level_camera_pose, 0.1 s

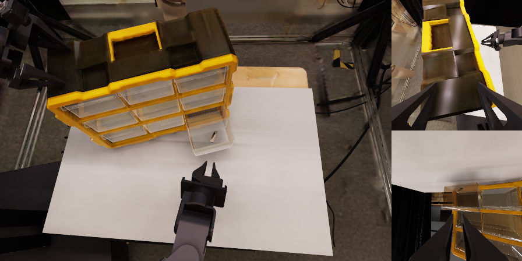R -6 586 121, 18 54 82, -98 2 21, 17. L -298 373 289, 67 74 4, 7 0 -100, 80. Camera 703, -6 93 35, 100 7 0
R499647280518554582402502521017 L425593322567574504507500400080

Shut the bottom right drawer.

R500650280518549585402501520018 L425596322565576504507500400080
